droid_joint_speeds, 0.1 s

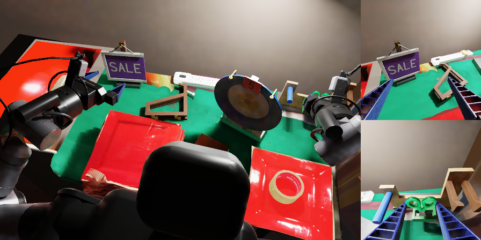R joints -51 -89 34 -113 -45 48 -29, 573 -345 156, 91 -1 -42, -2 -100 -2, 55. L joints 0 60 41 -137 69 62 74, 437 313 215, 92 -27 -28, -28 -96 2, 103. Camera -76 -40 843, 55 13 -83, 24 -97 0

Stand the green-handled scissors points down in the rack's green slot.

[0.03, 0.02, 0.01, 0.00, 0.08, -0.01, 0.05, 0.87, 0.00, 0.00, 0.00, 0.00, 0.00, 0.00, 0.00, 0.00]
